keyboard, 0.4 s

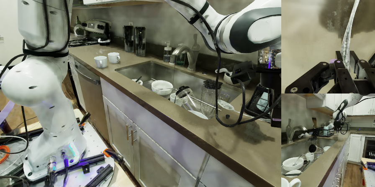R 398 269 306, 25 95 -18, 58 1 82, 19. Camera 345, 0 50 87, 100 0 0

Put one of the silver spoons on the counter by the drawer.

> d9 f21 s14 e1 x19
